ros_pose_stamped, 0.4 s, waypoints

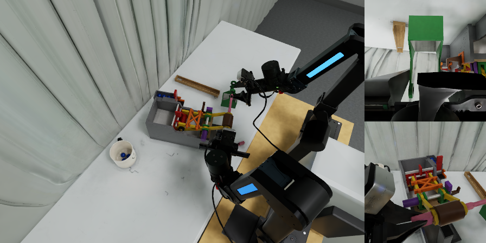R 355 -194 131, 80 31 -51, -37 93 -1, 52. L 274 31 164, 34 -91 -25, 94 35 1, 14. Camera 192 420 874, 30 -42 -86, -83 -56 -1
right_pose: {position: {x: 0.3552, y: -0.1942, z: 0.1313}, orientation: {x: -0.166, y: 0.853, z: 0.089, w: 0.487}}
right_gripper: {position: 0.0518}
left_pose: {position: {x: 0.2737, y: 0.0307, z: 0.1643}, orientation: {x: 0.451, y: 0.648, z: -0.347, w: 0.506}}
left_gripper: {position: 0.0137}

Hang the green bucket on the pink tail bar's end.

right_pose: {position: {x: 0.3502, y: -0.1824, z: 0.1309}, orientation: {x: -0.161, y: 0.854, z: 0.084, w: 0.488}}
right_gripper: {position: 0.0103}
left_pose: {position: {x: 0.2728, y: 0.0304, z: 0.1622}, orientation: {x: 0.450, y: 0.653, z: -0.348, w: 0.501}}
left_gripper: {position: 0.0000}
